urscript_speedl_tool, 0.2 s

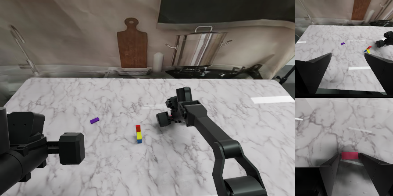R 123 606 437, -17 83 54, 95 0 31, 53. L -229 348 185, -1 66 75, 100 -1 2, 85. Camera 621, 0 73 68, 100 0 0

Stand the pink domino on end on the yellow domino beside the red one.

speedl(in_tool([0.002, -0.003, -0.001, 0.00, 0.01, 0.00]), a=5) # right
rq_move(115) # right
speedl(in_tool([0.000, 0.000, 0.000, 0.00, 0.00, 0.00]), a=5) # left
rq_move(3) # left
